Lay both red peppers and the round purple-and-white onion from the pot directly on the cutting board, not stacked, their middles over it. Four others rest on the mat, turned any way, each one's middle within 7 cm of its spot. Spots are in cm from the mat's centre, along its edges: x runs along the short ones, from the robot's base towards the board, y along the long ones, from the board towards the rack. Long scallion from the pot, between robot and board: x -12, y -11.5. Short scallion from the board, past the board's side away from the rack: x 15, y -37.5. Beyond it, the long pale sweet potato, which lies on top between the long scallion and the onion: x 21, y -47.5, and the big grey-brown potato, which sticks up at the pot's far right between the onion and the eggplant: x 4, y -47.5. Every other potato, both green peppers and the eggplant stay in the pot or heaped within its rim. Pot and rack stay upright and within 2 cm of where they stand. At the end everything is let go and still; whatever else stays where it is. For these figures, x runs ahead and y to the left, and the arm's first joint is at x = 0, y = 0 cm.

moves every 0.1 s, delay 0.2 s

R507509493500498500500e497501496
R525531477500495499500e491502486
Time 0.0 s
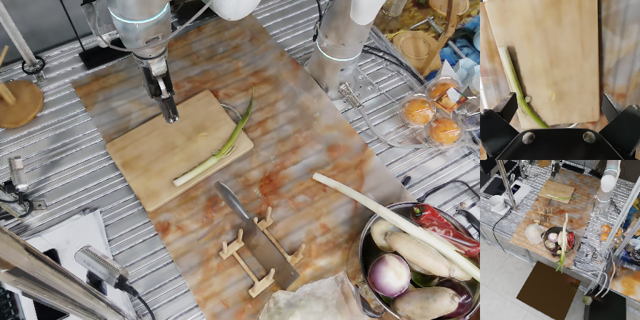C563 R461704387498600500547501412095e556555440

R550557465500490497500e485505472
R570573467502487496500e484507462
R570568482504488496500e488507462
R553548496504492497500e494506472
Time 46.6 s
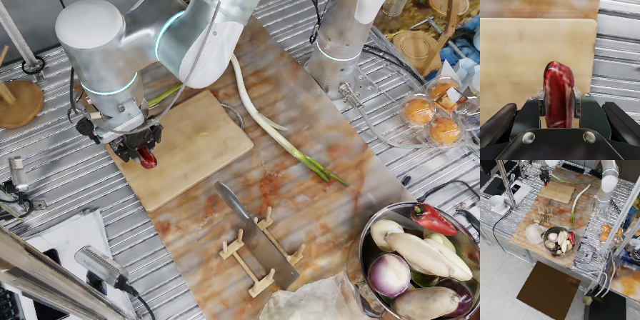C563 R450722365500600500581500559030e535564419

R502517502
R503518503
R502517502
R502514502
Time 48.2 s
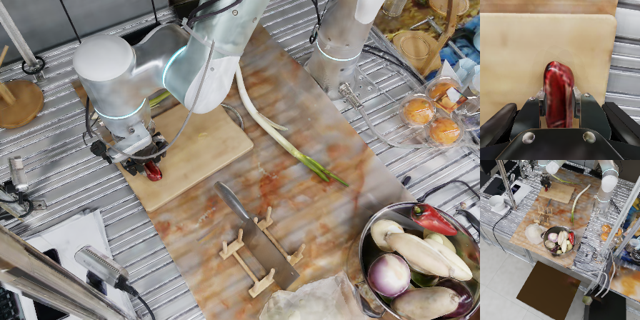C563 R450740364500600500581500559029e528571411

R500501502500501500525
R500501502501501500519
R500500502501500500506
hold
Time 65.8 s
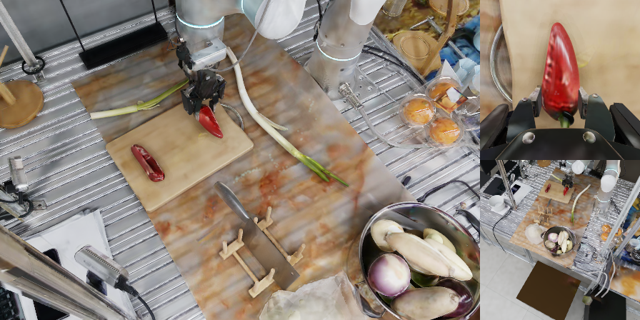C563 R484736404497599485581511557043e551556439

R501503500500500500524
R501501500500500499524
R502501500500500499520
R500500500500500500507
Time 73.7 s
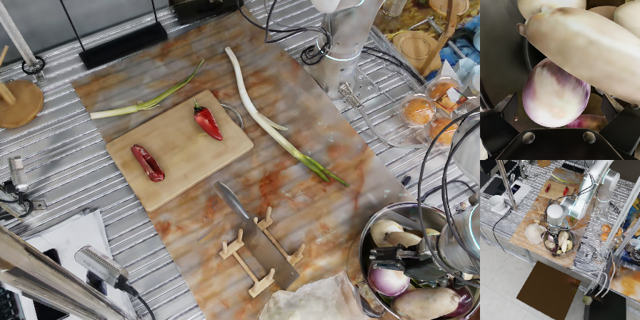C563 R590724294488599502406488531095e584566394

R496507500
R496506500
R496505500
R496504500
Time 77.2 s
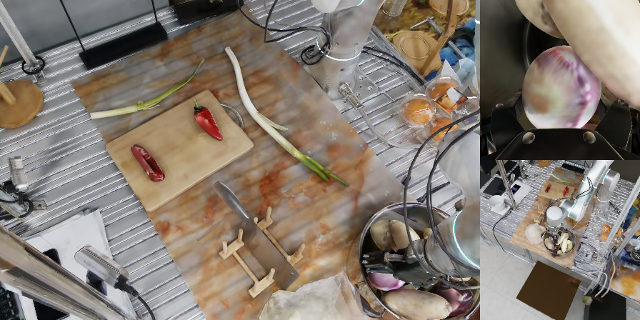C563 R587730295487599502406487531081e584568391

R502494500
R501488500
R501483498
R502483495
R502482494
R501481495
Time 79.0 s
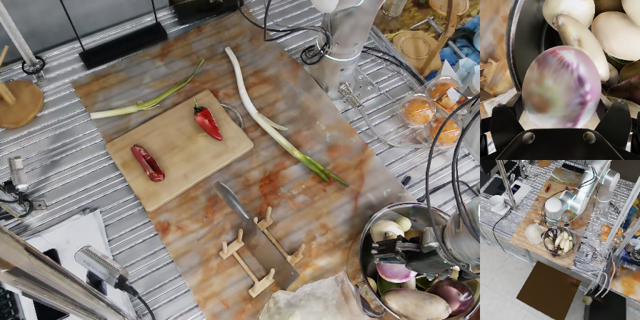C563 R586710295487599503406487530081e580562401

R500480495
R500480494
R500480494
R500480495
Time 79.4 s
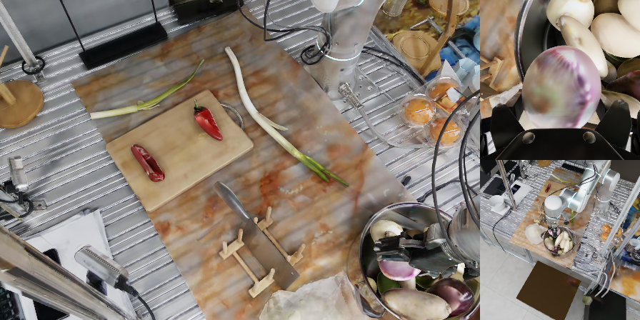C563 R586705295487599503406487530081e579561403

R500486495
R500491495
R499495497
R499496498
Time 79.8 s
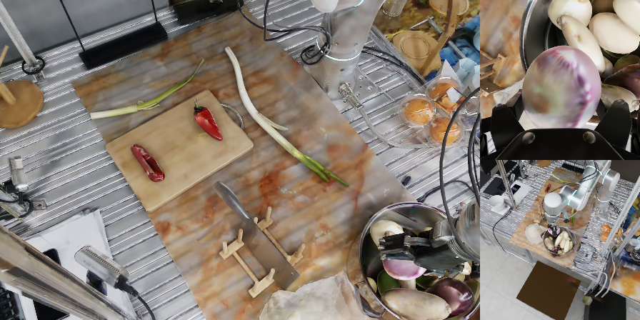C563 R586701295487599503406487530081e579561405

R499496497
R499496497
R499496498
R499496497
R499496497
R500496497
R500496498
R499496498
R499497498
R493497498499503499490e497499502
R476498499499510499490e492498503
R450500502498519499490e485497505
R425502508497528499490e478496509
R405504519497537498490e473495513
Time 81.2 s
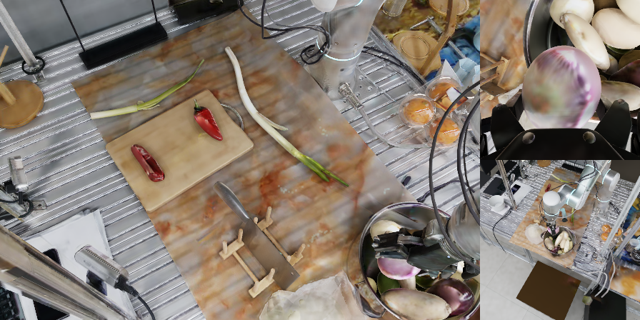C563 R578701295488599503410488542081e576560406

R391506530497543498490e471495517
R382507542497548499490e470495520
R378508556497552499490e470495525
R381508570497554498490e473495529
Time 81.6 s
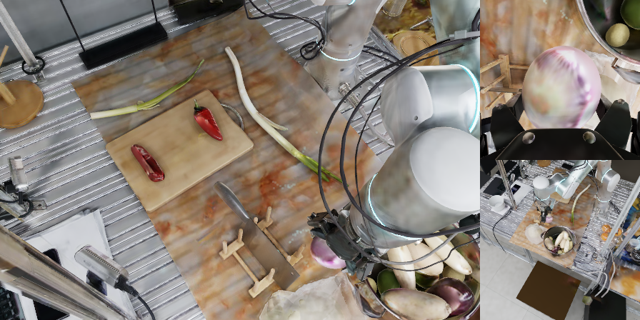C563 R539704305493600504449493586081e566559411

R388509582497555499490e477495532
R398508590497555499490e482495533
R412509596497553499490e487495533
R425508596498551499490e491496532
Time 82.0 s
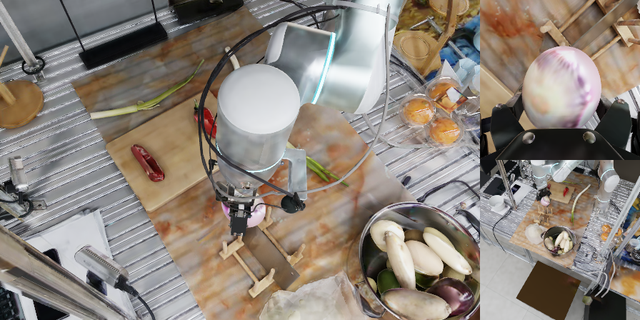C563 R496708335498600503525497597081e557557422

R440507593498546499490e495497529
R454506583498540500490e499497526
R467504570499533500490e502497522
R478502554499524500490e502498516
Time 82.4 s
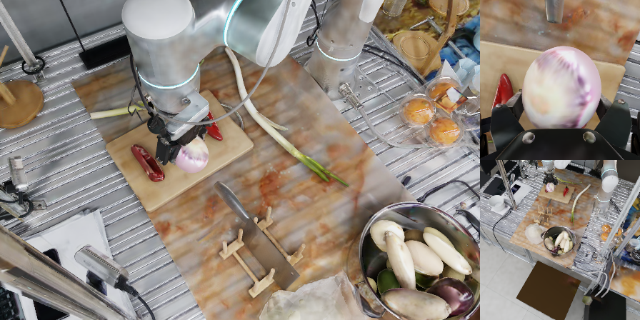C563 R472712370500600501580499560081e554556432

R488500531499514501490e503498511
R494498513499506501490e503499506
R497498503
R497497499
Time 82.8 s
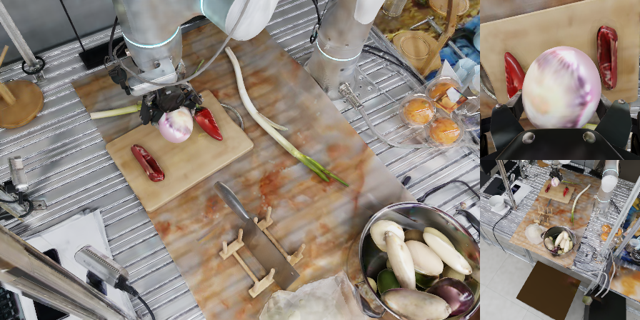C563 R468713385500600501592499540081e554555436

R497497499
R497497499
R497497499
R498497499
R498498499
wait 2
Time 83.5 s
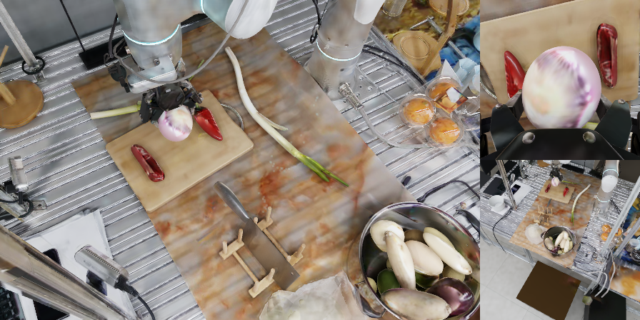C563 R467713384500600500592500540081e554555437

hold
R499505500
R499511500
R502517502
R504519504
R504513503
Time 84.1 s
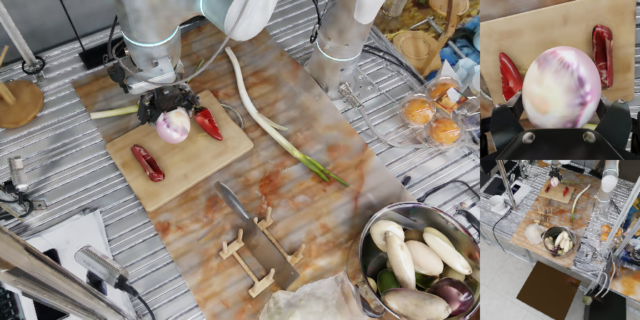C563 R466715383499600499592501540081e553556436

R503512503
R501514501
R502518502
R504518503
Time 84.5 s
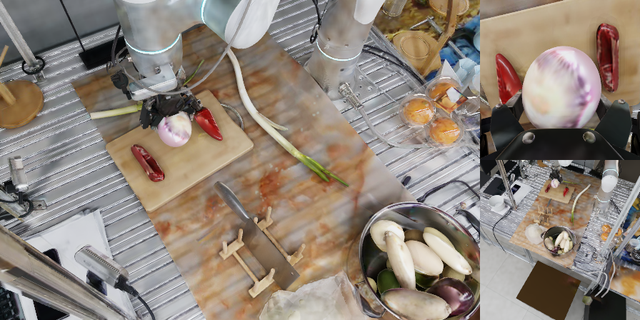C563 R466719384499600499592501540081e550557433

R504517503
R503515502
R503510502
R503509502
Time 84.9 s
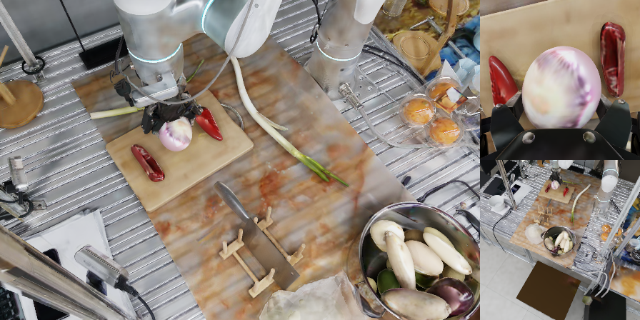C563 R466725384499600500592501540081e547558430

R502510501
R502511501
R503511502
R502509501
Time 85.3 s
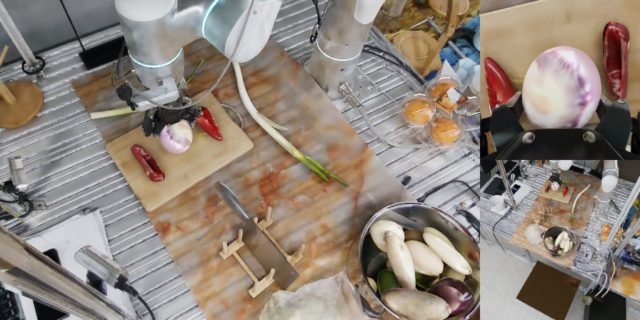C563 R466728384499600500592501540081e545559428

R503509502
R502508502
R503507502
R502507501
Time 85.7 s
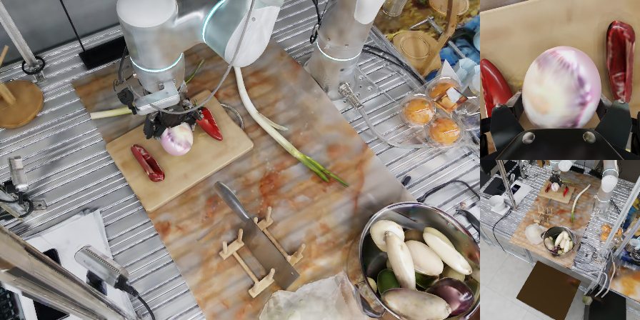C563 R466731384499600500592501540081e543559427

R502506501
R502506501
R502505501
R502504501
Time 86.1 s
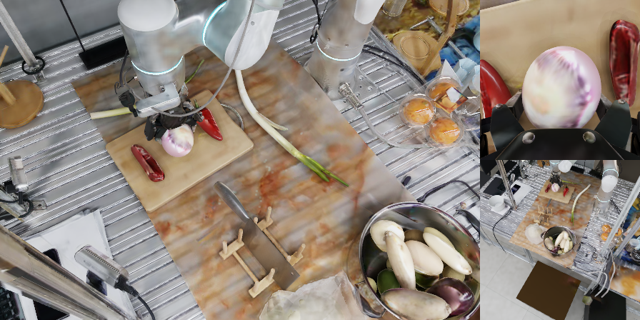C563 R466733384499600500592501540081e542560426

R502504501
R502505501
R502506501
R502506502
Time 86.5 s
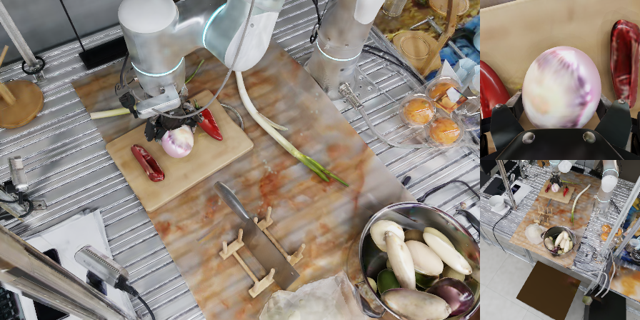C563 R466734384499600500592501540081e541560425

R502504502
R502504501
R502504501
R502505501
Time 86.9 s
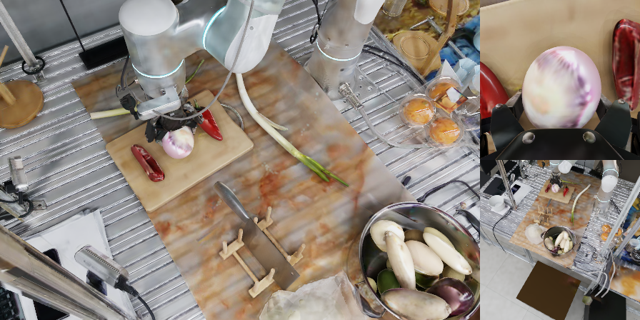C563 R466735384499600500592501540081e540561424

R502505501
R502504501
R502503501
R502502501
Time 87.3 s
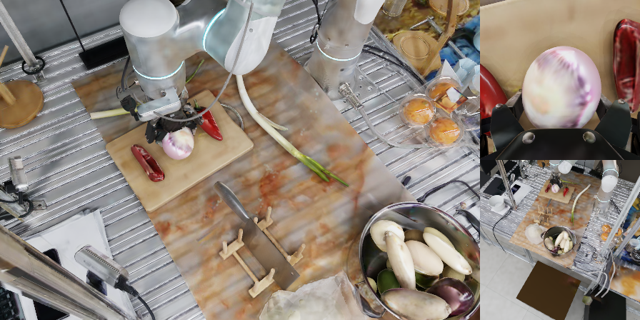C563 R466736384500600500592500540081e540561424

R502502501
R502501501
hold
hold
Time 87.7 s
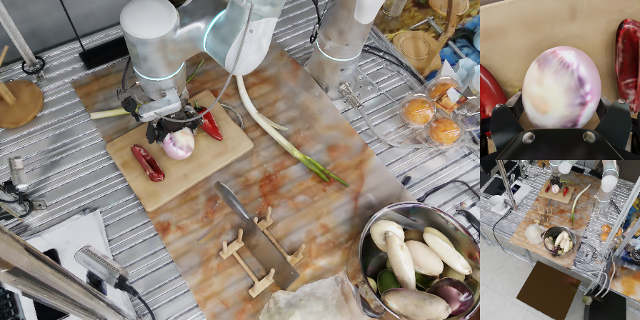C563 R467736384500600500592500540081e540561423

hold
hold
R500500500500500500515
R500500500500500500515
R500500500500500500515
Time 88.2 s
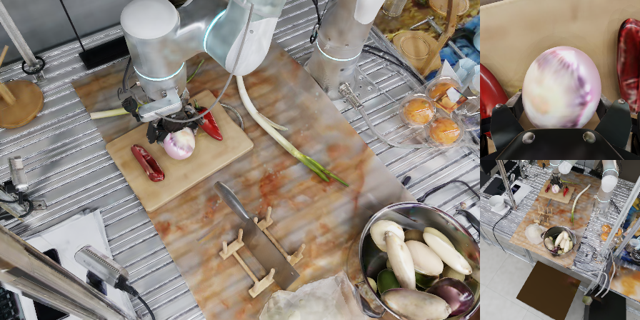C563 R467736384500600500592500540081e540561423

R500500500500500500513
hold
hold
hold
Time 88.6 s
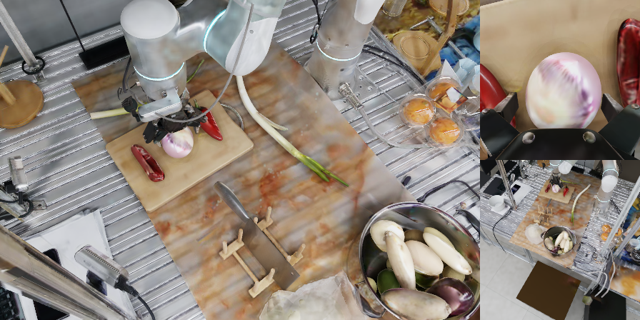C563 R467736384500600500592500540095e540561423

hold
hold
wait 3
R500494500
R500488500
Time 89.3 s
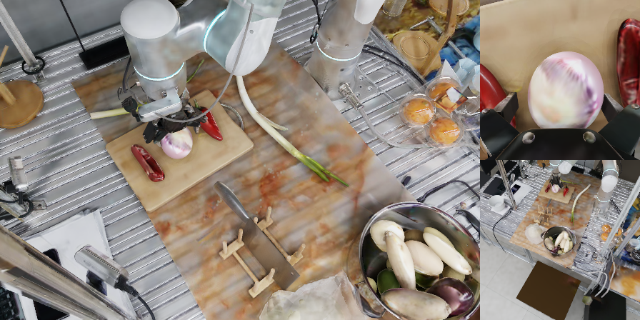C563 R467736384500600500592500540095e540561424

R498484499
R497487498
R498487498
R499486499
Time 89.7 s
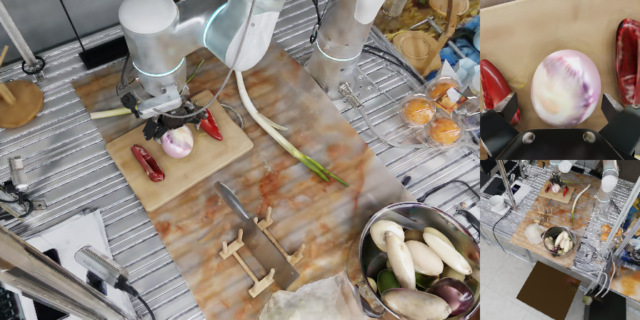C563 R467732384500600500592500540095e543560426

R498483498
R497486498
R497487498
R499487499
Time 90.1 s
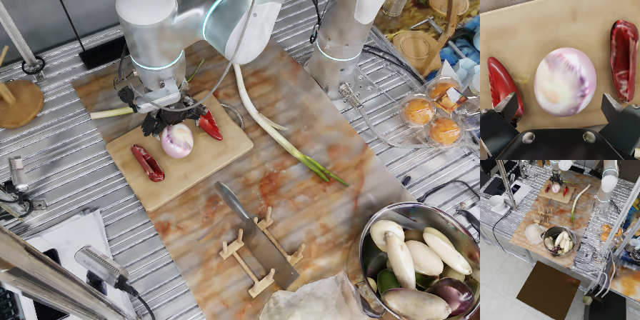C563 R467727384500600500592500540095e546558429

R498490499
R498495499
hold
hold
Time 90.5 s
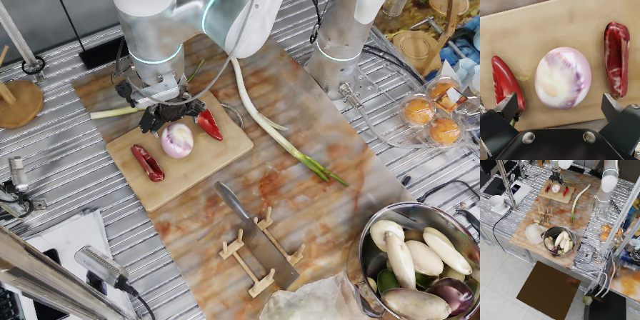C563 R467724384500600500592500540095e548557431

hold
R500499497e500500500
R501498489501498502500e501500497
R504496477502496504500e503500493
R509494462503493505500e505500490
R515493450504491507500e507500487
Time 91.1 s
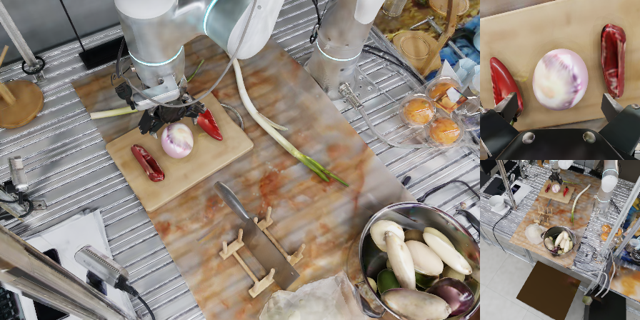C563 R467723380497600502591502541095e548557429

R521491438503490509500e509501484
R531490427502488510500e511501482
R542489420501486511500e514501481
R554488413500485512500e516501481
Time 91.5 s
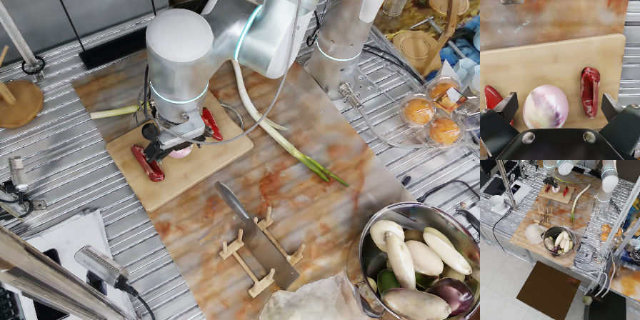C563 R473719357484599505585511551095e552557424

R569488410498484512500e518501481
R583487409495482511500e521501483
R598486412493481510500e523501485
R610488421492481509500e524501487
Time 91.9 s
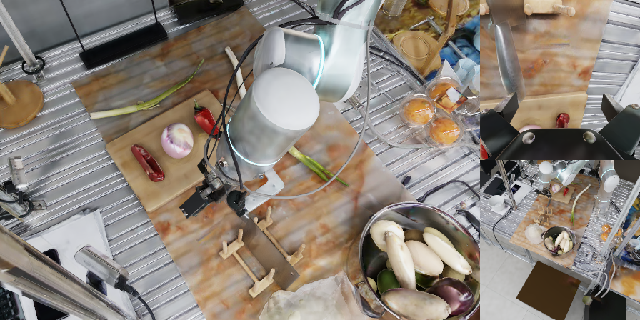C563 R496713321466594497571528565095e559558418

R619489432491481507500e525501489
R625490445490481505500e525501491
R625491459490481504500e524500494
R620494473491483502500e523500496
